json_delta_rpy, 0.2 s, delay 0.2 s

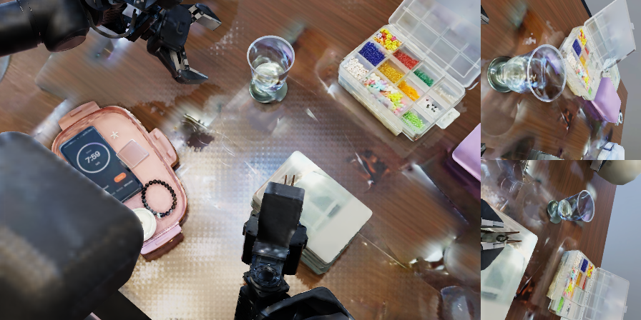R 351 -85 169, 75 32 -58, 39 -92 -1, 16. L 521 172 112, 37 -76 -54, -90 -44 0, 106. Camera 93 -199 1027, 30 22 -93, 60 -80 0

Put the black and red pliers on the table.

{"right": {"position": {"x": -16.9, "y": -2.4, "z": -2.1}, "rotation": {"roll": 0.1, "pitch": 0.0, "yaw": 5.0}, "grip": 0.00}, "left": {"position": {"x": -18.6, "y": 19.3, "z": -3.1}, "rotation": {"roll": 2.2, "pitch": 0.9, "yaw": -4.1}}}
